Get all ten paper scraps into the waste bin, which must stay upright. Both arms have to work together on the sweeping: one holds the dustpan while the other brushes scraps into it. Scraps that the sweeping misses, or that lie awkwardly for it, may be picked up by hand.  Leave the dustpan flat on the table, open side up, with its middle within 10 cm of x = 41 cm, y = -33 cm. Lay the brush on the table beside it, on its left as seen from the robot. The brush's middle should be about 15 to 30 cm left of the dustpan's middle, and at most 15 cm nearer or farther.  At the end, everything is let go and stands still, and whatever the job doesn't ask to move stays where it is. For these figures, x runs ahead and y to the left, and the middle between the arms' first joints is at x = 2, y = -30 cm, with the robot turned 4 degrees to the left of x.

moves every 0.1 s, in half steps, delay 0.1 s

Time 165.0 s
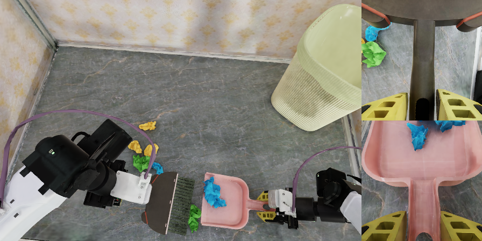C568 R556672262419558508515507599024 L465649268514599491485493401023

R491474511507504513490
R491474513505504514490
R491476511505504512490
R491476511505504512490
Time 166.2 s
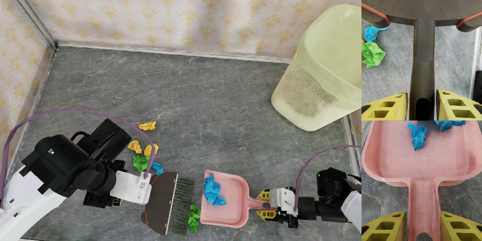C568 R555670263416554510516506599024 L465649268515598490485493401023

R498494502
R498494502
R500496502
R500496502
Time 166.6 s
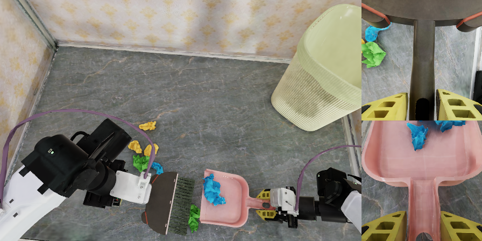C568 R555669263416553510516506599024 L465649268515598491485493401023

R500496502
hold
R498492482501502492490
R496488462501500484490
R494486432497500472490 L481510494500500504490
R493494404487500465490 L461520486501500510490
R494506414479502470490 L460522484501500510490
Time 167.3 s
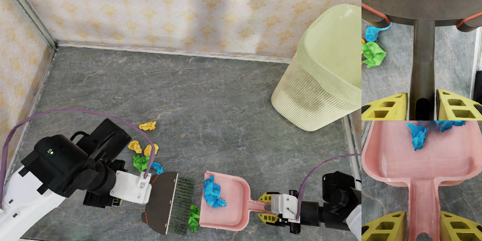C568 R555664258421560515517497599024 L464649267515598491485493401023

R510526431477502468490 L448538479502500522490
R521540446475502468490 L446546481505502530490
R524544454477502468490 L444550483505500532490
R525548464481502472490 L465542493507500533490
